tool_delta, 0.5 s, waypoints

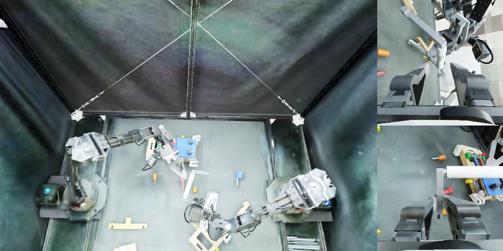R 50 1111 189, -61 59 53, 30 -45 84, 10. L 14 1045 276, 46 34 -82, -8 -90 -42, 35. Camera 1236, 3 90 44, 100 -3 0

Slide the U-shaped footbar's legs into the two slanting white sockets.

R500500500500500500490 L499500533500500500501
